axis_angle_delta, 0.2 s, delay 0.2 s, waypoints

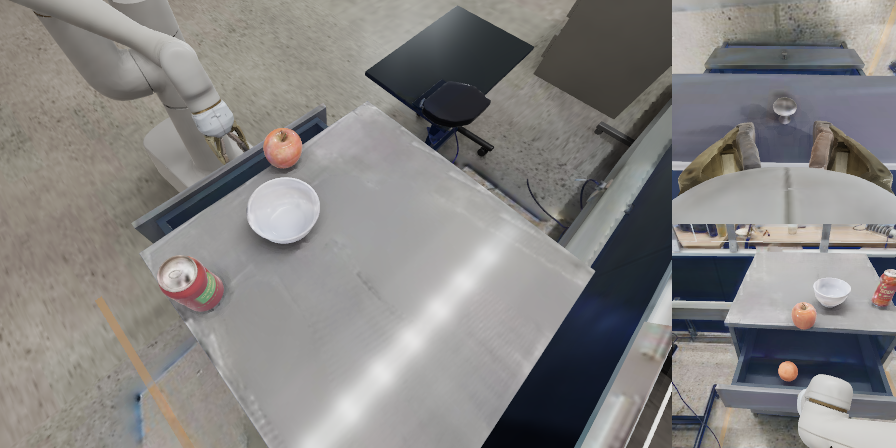R 403 -81 -146, 44 -4 -90, 9 100 0, 51. Camera 975 -321 545, -30 35 -89, 75 67 1

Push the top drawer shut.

position: 6.9 -0.3 0.0; rotation: 0.10 0.84 0.53 2.2; gripper: 5.0
